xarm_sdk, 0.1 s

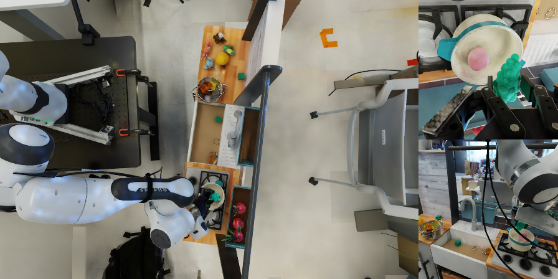R 665 -406 150, 44 14 -89, 11 97 21, 40. Camera 660 -190 1092, 0 4 -100, 100 -2 0
arm.set_servo_cartesian([664.5, -406.2, 149.6, 166.8, 24.4, 168.3])
arm.set_gripper_position(405)

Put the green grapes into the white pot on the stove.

arm.set_servo_cartesian([656.2, -412.4, 138.2, 172.4, 32.0, 176.2])
arm.set_gripper_position(7)
